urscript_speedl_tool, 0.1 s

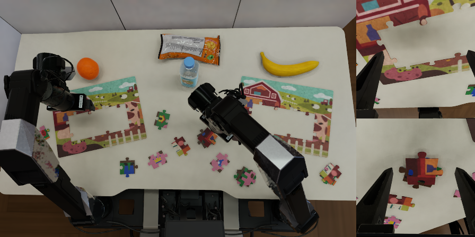R 78 794 121, -1 100 1, 74 1 -68, 71. L -358 760 182, 0 100 0, 100 0 -1, 95. Camera 849, -5 98 19, 100 5 0

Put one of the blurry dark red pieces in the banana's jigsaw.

speedl(in_tool([-0.043, -0.007, 0.021, 0.00, 0.00, 0.00]), a=5) # right
rq_move(68) # right
speedl(in_tool([-0.052, 0.003, 0.030, 0.00, 0.00, 0.00]), a=5) # left
rq_move(7) # left
